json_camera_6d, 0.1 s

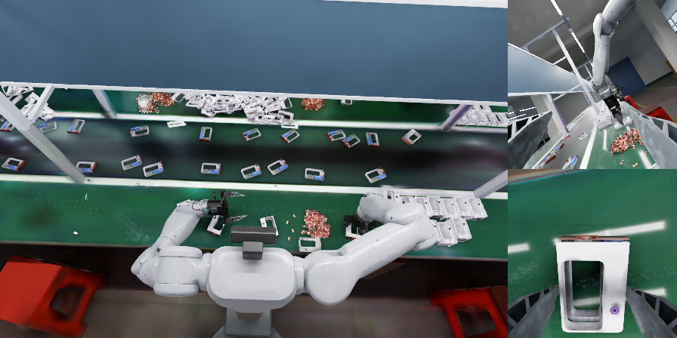R 471 276 1291, -3 52 85, -98 -18 8, 63. L -40 155 1158, 96 -12 -24, 11 99 -5, 82. Camera 1258, 3 -52 -85
{"right": {"position": [0.471, 0.276, 1.291], "rotation": [-0.195, 0.833, -0.518, -0.980, -0.180, 0.080], "gripper": 0.063}, "left": {"position": [-0.040, 0.155, 1.158], "rotation": [-0.248, -0.021, -0.968, 0.112, 0.992, -0.050], "gripper": 0.082}}

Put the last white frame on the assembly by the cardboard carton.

{"right": {"position": [0.470, 0.275, 1.291], "rotation": [-0.195, 0.833, -0.518, -0.980, -0.180, 0.079], "gripper": 0.055}, "left": {"position": [-0.039, 0.155, 1.158], "rotation": [-0.249, -0.022, -0.968, 0.113, 0.992, -0.052], "gripper": 0.083}}
